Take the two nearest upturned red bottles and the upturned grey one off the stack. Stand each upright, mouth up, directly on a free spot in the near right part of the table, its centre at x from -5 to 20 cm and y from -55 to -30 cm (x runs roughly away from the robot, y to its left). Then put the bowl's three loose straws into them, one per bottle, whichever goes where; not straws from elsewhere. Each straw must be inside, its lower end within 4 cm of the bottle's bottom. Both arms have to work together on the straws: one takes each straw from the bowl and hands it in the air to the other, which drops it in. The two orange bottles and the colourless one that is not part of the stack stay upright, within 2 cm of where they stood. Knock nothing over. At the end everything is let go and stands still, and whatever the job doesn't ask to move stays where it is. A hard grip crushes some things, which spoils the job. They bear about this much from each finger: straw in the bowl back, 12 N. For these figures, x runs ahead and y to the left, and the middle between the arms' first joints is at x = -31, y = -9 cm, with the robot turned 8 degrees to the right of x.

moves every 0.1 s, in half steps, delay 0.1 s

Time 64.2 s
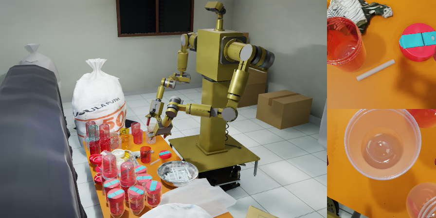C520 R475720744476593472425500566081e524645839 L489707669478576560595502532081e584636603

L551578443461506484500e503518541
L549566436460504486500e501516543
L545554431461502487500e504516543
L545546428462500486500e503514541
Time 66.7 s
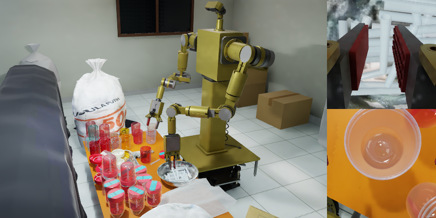C520 R475720744476593472425500566081e524645839 L512735631502600494595500532020e584642621

L500516500
L500512500
L501508499e496496487
L501504499e496496484
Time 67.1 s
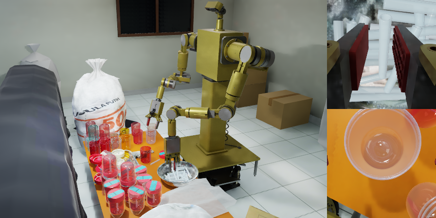C520 R475720744476593472425500566081e524645839 L512738631502600494595500532020e584642621

hold
L499500499500500500489
L499502501500500500489
L500502500500500500492
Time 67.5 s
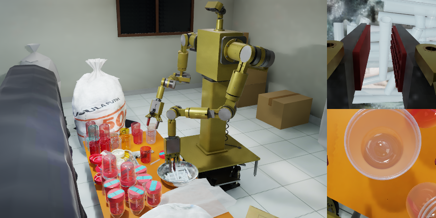C520 R475720744476593472425500566081e524645839 L512739631502600494595500532013e584641620

hold
hold
hold
L497496500
L494490500
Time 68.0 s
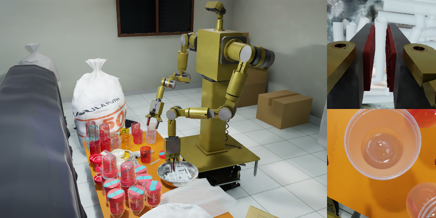C520 R475720744476593472425500566081e524645839 L512739630502600494595500532009e584641619

L492488500
L493488498
L496482498
L499478501e496496484
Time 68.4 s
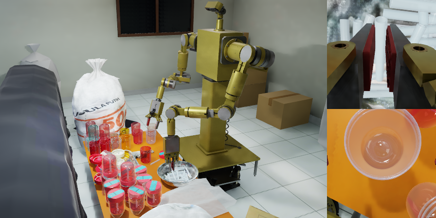C520 R475720744476593472425500566081e524645839 L511736630502600494595500532009e583641619

L499484501e496496484
L499486496
L499482499
L499482501
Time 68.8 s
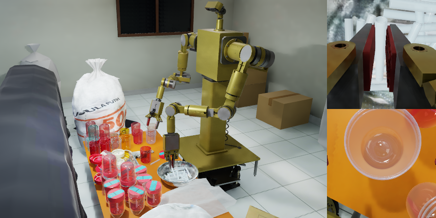C520 R475720744476593472425500566081e524645839 L511733630502600494595500532009e582640617

R500490500500500500460 L500480500
R500478500500500500460 L500476500
R500474500500500500467 L499474501
R499472499499500501487 L499472501
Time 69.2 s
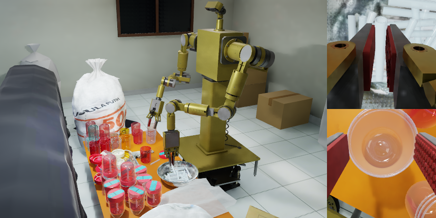C520 R475717744476593472425500566044e523645839 L511728630502600494595500532009e582640617

R499472499499500501505 L499472499
R500474500 L499474499
R500484500 L500486500498458504500
R500496500 L500496500497416506500
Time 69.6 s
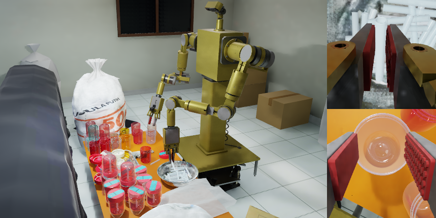C520 R475712744475593471425500566039e522645839 L511722630502600493592501538009e582640617

L501500504500406506500
L501500504500408506500e506508536
L501502504498408507500e503504530
L500502503497408506500
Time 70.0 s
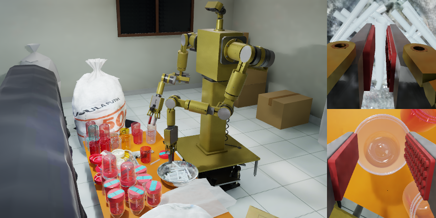C520 R475712744475593471425500566039e522645839 L510722629501600493545505589009e583642626

L501502504500406506500
L501500504500406506500
L503500503500406506500e502500520
L501500504498408507500e501500510
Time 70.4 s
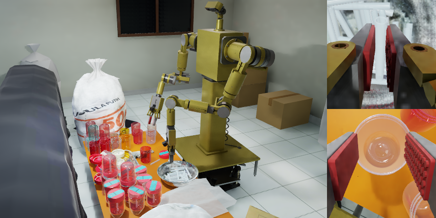C520 R475712744475593471425500566039e522645839 L510722630502600494474506596009e584642635

L500502497497410506500
L500502503500408506500
L501500504500406506500
L501500504498406507500e499498517
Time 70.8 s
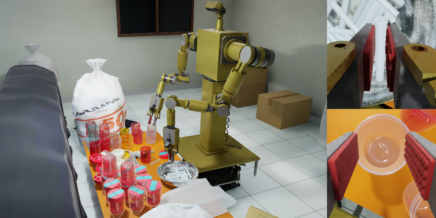C520 R475712744475593471425500566039e522645839 L511722629502600493417505555009e584642641

L501500504498408507500e500500506
L501502499497408506500
L500502503500448503500
L500500503500490500500
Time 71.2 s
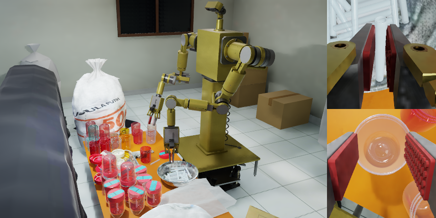C520 R475712744475593471425500566039e522645839 L511722630502600493400501492009e584641646

hold
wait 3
R499500499501502499500e495500494
R490498498500506494500e486498488
R480496494499508490500e475494482
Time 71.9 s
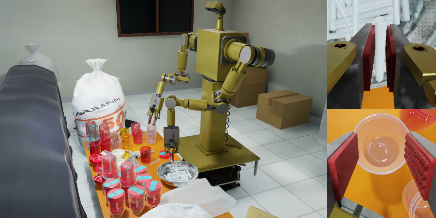C520 R475712744476593472425501567039e521644838 L511722630502600493401501490009e583641647

R472492490501514486500e462488473
R467484484498518480500e452484465
R466474477495520477500e446478462
R466460469494522473500e441472456
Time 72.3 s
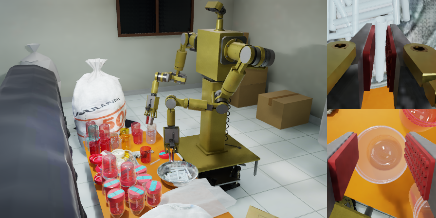C520 R470710742485595473434511574039e513642833 L511722630502600493401501490009e583641647

R471446459491522470500e437466452
R477430448490520468500e437460452
R485414443487518465500e438454451
R494398435484516465500e441452454
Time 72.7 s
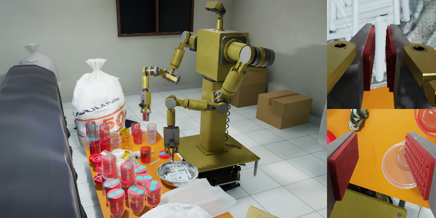C520 R466698733504595468451530582039e501634824 L511722630502600493401501490009e583641647

R500388432483514467500e445448455
R507382434483510467500e451448458
R511382438483506470500e456450461
R515386445484504474500e465454467
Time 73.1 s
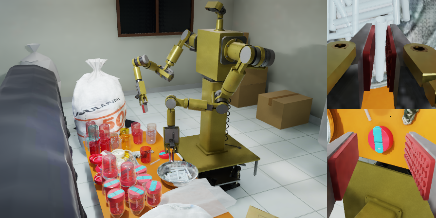C520 R467675719524586455468550580039e490625815 L511722630502600493401501490009e583641647

R516402458487502480500e473462473
R513424469489500485500e481470479
R508454482493498490500e488482487
R503482494e495490494
